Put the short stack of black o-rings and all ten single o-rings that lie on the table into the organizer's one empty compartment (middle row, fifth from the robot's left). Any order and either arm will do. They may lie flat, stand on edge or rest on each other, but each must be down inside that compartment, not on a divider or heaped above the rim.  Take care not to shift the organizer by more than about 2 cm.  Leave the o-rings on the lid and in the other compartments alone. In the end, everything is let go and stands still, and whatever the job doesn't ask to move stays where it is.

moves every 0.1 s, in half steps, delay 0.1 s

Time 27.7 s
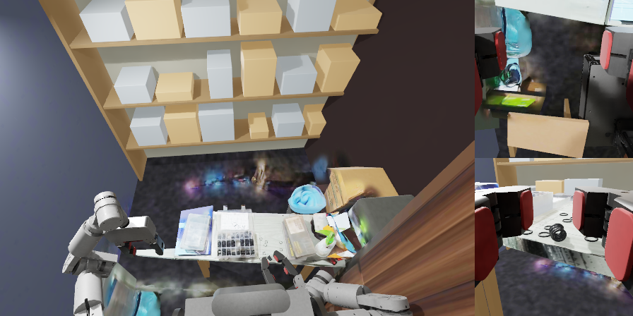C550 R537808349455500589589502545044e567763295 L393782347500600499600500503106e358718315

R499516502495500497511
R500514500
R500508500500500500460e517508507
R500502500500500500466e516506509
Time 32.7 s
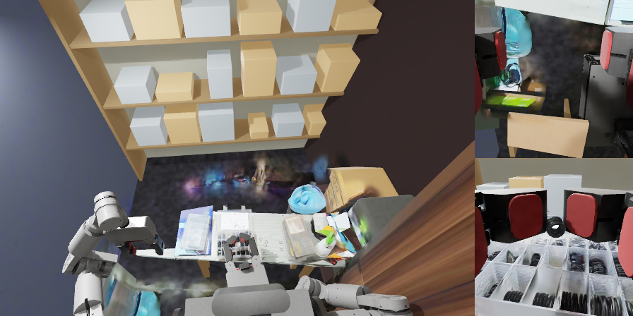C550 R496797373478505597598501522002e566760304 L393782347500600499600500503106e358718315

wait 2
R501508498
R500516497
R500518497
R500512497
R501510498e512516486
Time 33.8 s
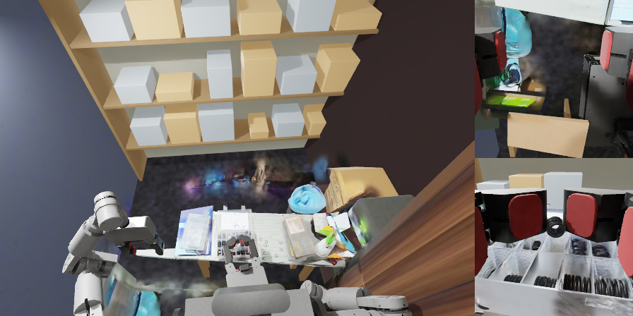C550 R496801372478505597598502522002e568764301 L393782347500600499600500503106e358718315

R500500500500500500540
R500498500500500500515
R500498500500500500510e511512491
R500498500501500498516e512514489
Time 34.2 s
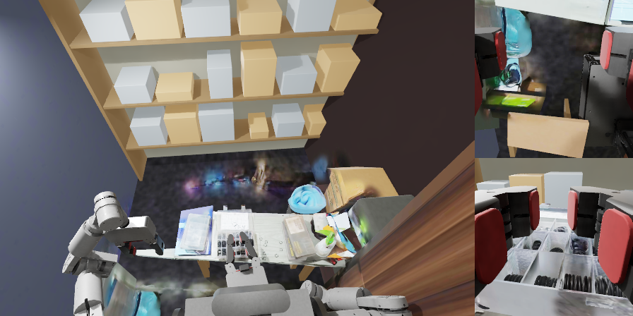C550 R496801372478505597598502522042e569764301 L393782347500600499600500503106e358718315

R501498498500500500526
R500486497502496501540
R501476496506490502540
R502472494509488501514
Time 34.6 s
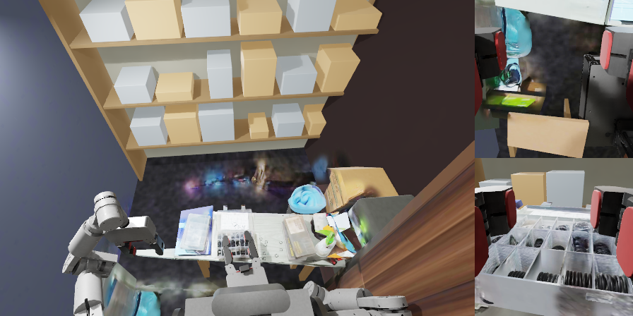C550 R496800371476505597597502524094e571765301 L393782347500600499600500503106e358718315

R502480497507492500516
R500492500502498501505e514508500
Re511508495
hold
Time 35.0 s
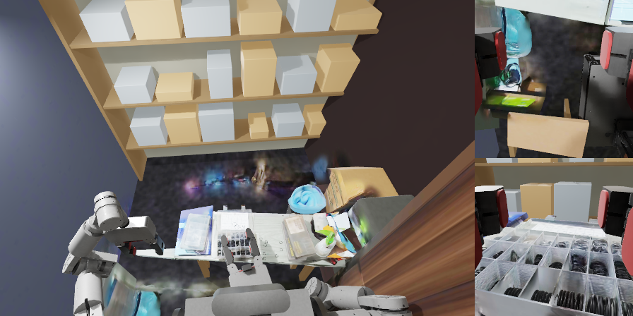C550 R496795371472500596596502528106e575766304 L393782347500600499600500503106e358718315

hold
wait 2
R504502491e498500499
R507510466498498503500e494500491
R514516439495496507500e487500484
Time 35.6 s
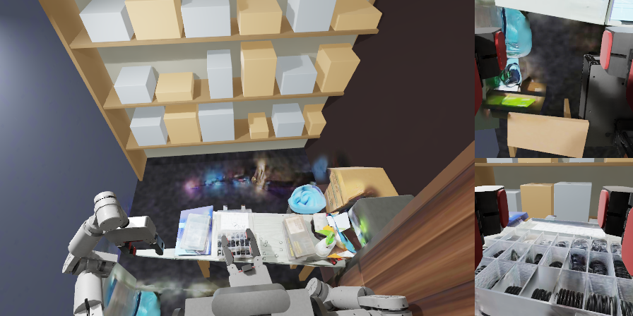C550 R497797368471501596596502529106e575766302 L393782347500600499600500503106e358718315

R525516420495496507500e483500476
R533510411497494508500e481500472
R537502416500494507500e482500470
R536494428504494505500e484500471
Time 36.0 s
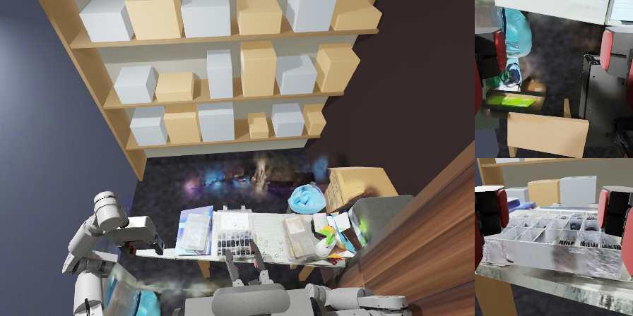C550 R502799353467502594594508533106e572766298 L393782347500600499600500503106e358718315

R529488445505494503500e487500476
R519490469e495500487
R505496489e497500493
hold
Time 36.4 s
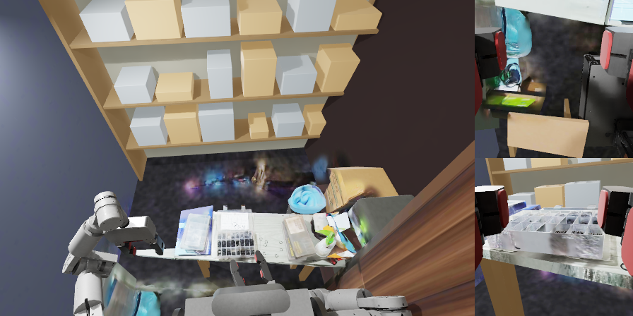C550 R507798343464499593593509536106e570766294 L393782347500600499600500503106e358718315

hold
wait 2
R502504497e500500497
R506514487500496500500e496500495
R513524478500494497500e493496493
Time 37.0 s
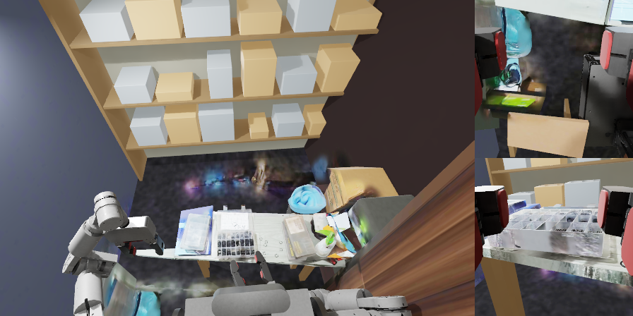C550 R507799341463499593593510537106e569766293 L393782347500600499600500503106e358718315

R523530474500492493500e490494490
R527528475501492491500e488494489
R530520485505492493500e488494489
R530510492506492495500e490494490
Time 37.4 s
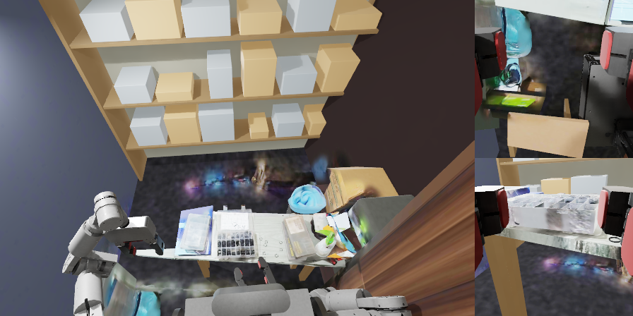C550 R512805336458501591591506542106e567766291 L393782347500600499600500503106e358718315

R527504497506494495500e493496493
R517498500505498496500e495498494
R507500500e498500496
hold
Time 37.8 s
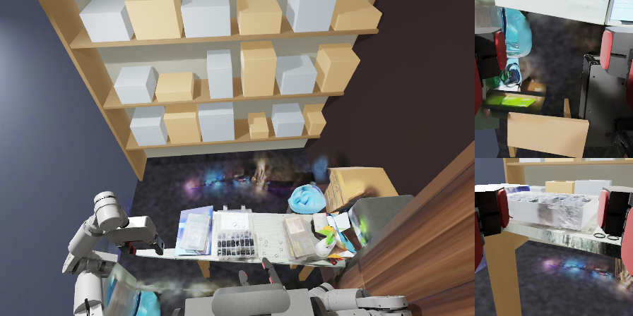C550 R516805336455499589589501545106e566765290 L393782347500600499600500503106e358718315

hold
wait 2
R500512503497500498500
R501522506494500498500
R502522504494500498500
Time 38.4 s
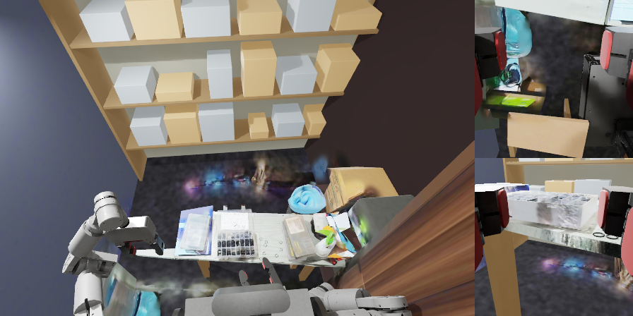C550 R516807336455500589589501545106e566765290 L393782347500600499600500503106e358718315

R500522503495500497500e521510512
R500524500495500497500e525512513
R500520500
R500514500
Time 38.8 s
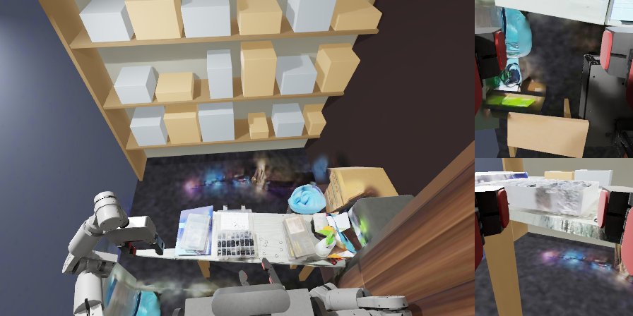C550 R516811337455503589590501545106e569766292 L393782347500600499600500503106e358718315

R501508506
R502502514e522506518
R503500520e526506526
R504502522
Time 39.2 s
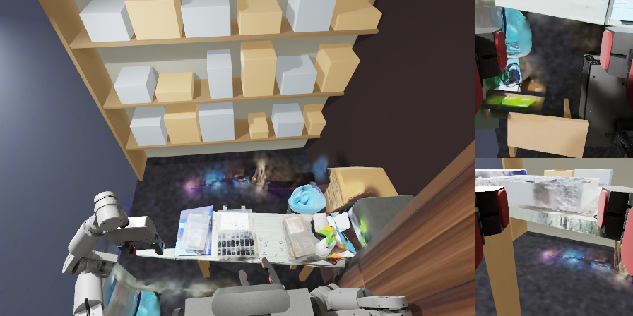C550 R516812338455504589589501545106e571767293 L393782347500600499600500503106e358718315

R501502516
R501500513
R502500514e519504518
R501500508e524506514
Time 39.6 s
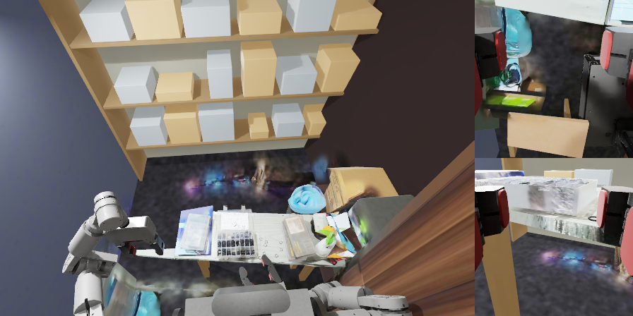C550 R517812342455504589590501545106e573767296 L393782347500600499600500503106e358718315

R502502504
R498490499
R499478494503500502500
R498480496e514508500
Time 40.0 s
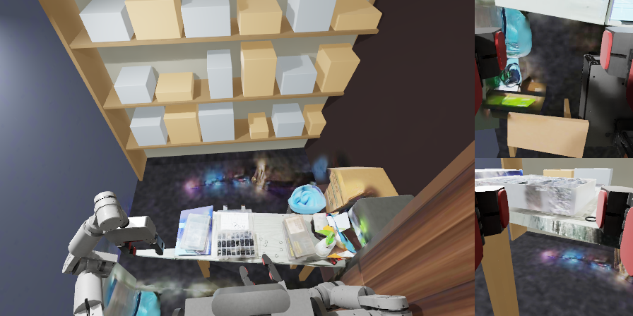C550 R517811342455504589589501545106e576768298 L393782347500600499600500503106e358718315

R501480498503500502460e519508504
R501474498505500503460
R500472500508500503460
R500480500506500502460
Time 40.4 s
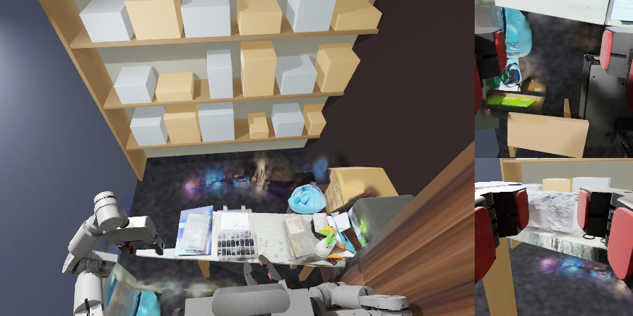C550 R517806343456499590590501544046e578768298 L393782347500600499600500503106e358718315

R500492500502500501484
R500498500500500500492e512504504
Re512504504
hold
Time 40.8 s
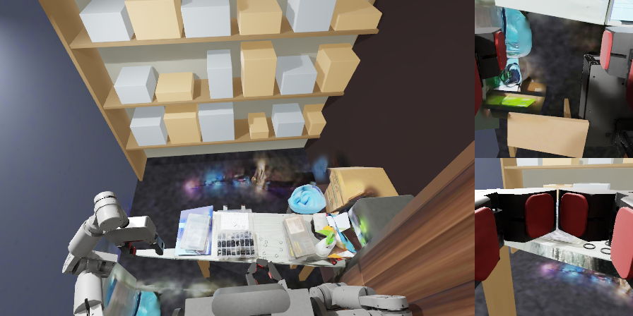C550 R517803342455497589589501545002e578769298 L393782347500600499600500503106e358718315

hold
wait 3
R504502505500502500500e498500499
R516504516500510500500e489498492
R536508528500522500500e477498484
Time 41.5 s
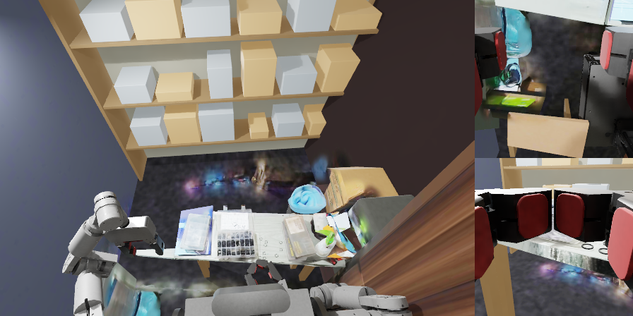C550 R519805344458497591591500542002e577769297 L393782347500600499600500503106e358718315

R553508535500532500500e468496475
R568506536498538499500e465494473
R578502528500542500500e462490474
R585498518500542500500e462490471
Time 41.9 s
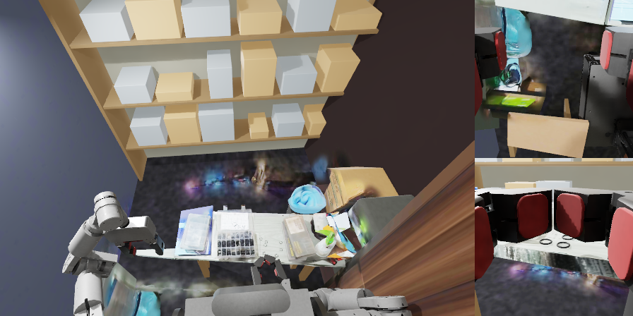C550 R530806350480498598598501521002e572768293 L393782347500600499600500503106e358718315

R579498506500536500500e467490477
R564498499500530500500e475492480
R539496496500518500500e484494488
R516498499500506500500e494498498
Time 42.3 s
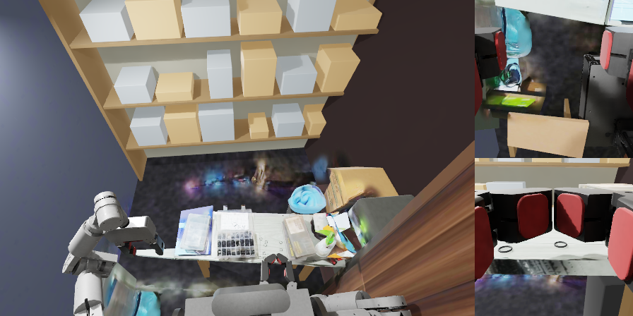C550 R545805352504498600600501496002e566766288 L393782347500600499600500503106e358718315

hold
hold
hold
hold
R500508503497500500540
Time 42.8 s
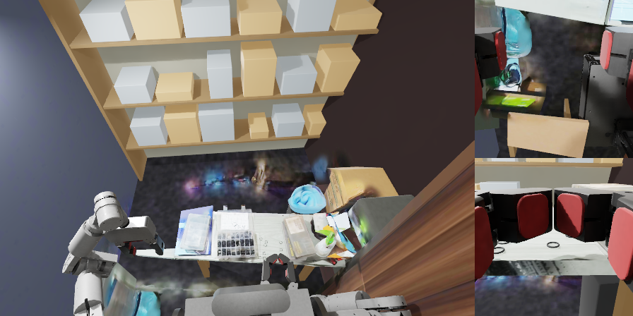C550 R546805352506498600600501494002e566766288 L393782347500600499600500503106e358718315

R501516506496500499540
R501518506496500499510
R500520503494500501500
R500520500
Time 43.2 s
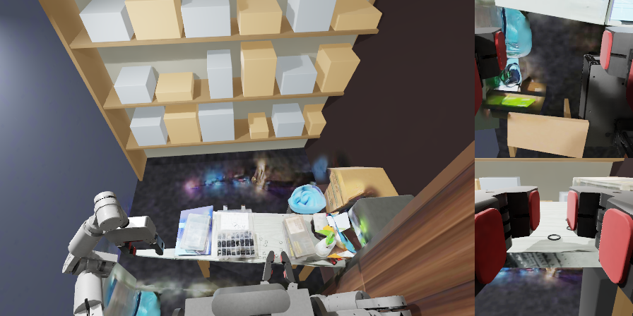C550 R546809352506501600600501494028e566766288 L393782347500600499600500503106e358718315

R500522500494500501510e516512499
R500520500e519512501
R500516500
R501512498498500499514
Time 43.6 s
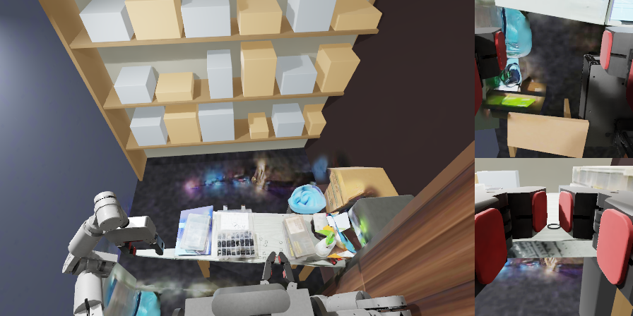C550 R546812353506503600600502494049e568767289 L393782347500600499600500503106e358718315

R501510498
R502506501500500500464
R500502500500500500473
hold
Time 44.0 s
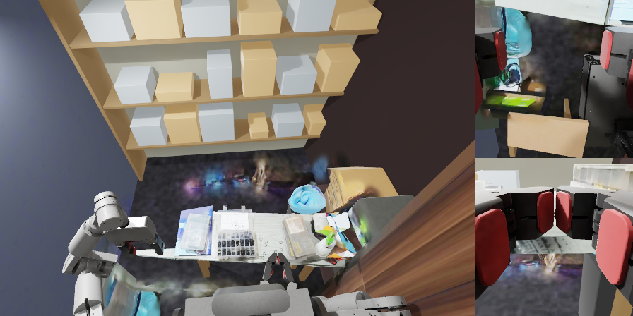C550 R546812353506503600600501494006e568767288 L393782347500600499600500503106e358718315

hold
R500502500499500502505
hold
R500492500503500500500
